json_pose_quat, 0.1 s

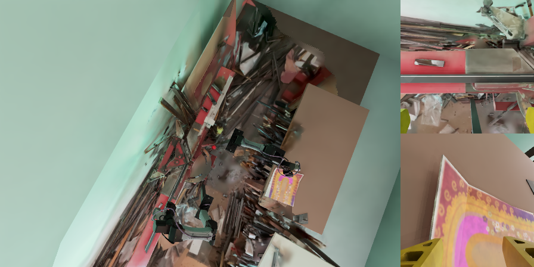R -553 -267 86, -86 19 -48, -16 79 60, 46. L 277 356 395, 45 0 -89, 2 -100 0, 94. Camera 237 -117 1578, 4 -8 -100, -90 -43 0
{"right": {"position": [-0.553, -0.267, 0.086], "rotation": [0.454, 0.226, -0.829, -0.237], "gripper": 0.046}, "left": {"position": [0.277, 0.356, 0.395], "rotation": [0.001, -0.972, -0.008, -0.233], "gripper": 0.094}}

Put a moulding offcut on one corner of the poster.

{"right": {"rotation": [0.454, 0.227, -0.829, -0.236], "gripper": 0.054}}
